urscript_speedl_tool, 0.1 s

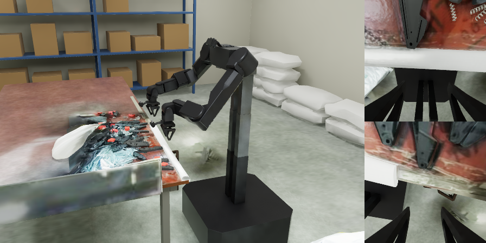R -207 731 2154, 0 100 0, -54 0 84, 44. L -85 733 1748, 0 100 0, -30 0 95, 61. Base. Camera 796, 0 34 94, 100 0 0

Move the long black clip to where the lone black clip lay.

speedl(in_tool([0.000, 0.000, 0.000, 0.00, 0.00, 0.00]), a=5) # right
rq_move(141) # right
speedl(in_tool([0.000, 0.000, 0.000, 0.00, 0.00, 0.00]), a=5) # left
rq_move(97) # left
set_base([0.049, 0.004, 0.00])
